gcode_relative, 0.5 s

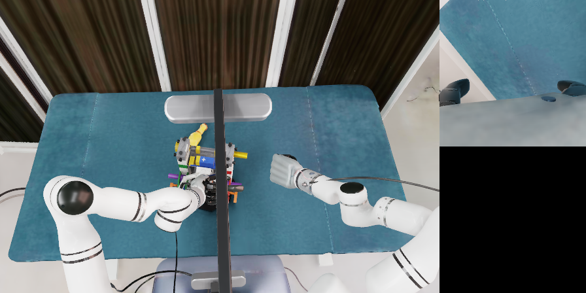R 392 -250 257, 13 -49 -86, 47 79 -38, 104, tips -15 69 143, -23 160 147, -24 69 86, -40 74 74, -55 78 62. L 367 -60 287, 16 -96 -22, 61 28 -74, 99, tips -10 68 142, 0 157 149, 10 72 83, 28 75 80, 45 79 71. Camera -43 0 1238, 49 -2 -87, -6 -100 -1

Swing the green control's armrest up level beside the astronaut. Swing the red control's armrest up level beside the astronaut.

T1 G91 G1 X-2.3 Y9.0 Z-11.7 A6.8 B3.1 C-3.6 S105.9
T2 G91 G1 X-37.8 Y18.6 Z-9.9 A1.0 B3.7 C-0.9 S106.0
